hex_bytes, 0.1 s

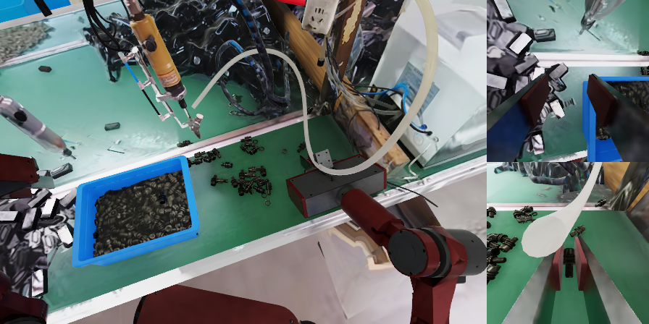R 97 505 302, -28 52 80, 95 1 33, 12. L -449 422 221, 6 91 41, 95 -18 26, 45. Camera 543, -8 85 52, 100 9 0

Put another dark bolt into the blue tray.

8666B37E48127D2800FFA800800800800800800820
